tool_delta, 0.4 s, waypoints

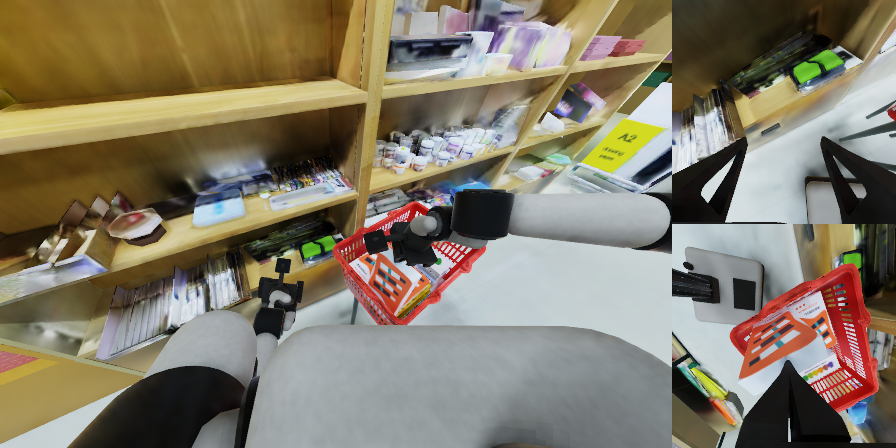R 152 412 277, -14 98 12, -13 -13 98, 0. L -185 633 335, -12 64 76, 98 20 -1, 89. Base. Camera 138, 0 72 70, 100 0 0

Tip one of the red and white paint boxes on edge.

R518485495502502475500 L500500500500500500500 B500500501
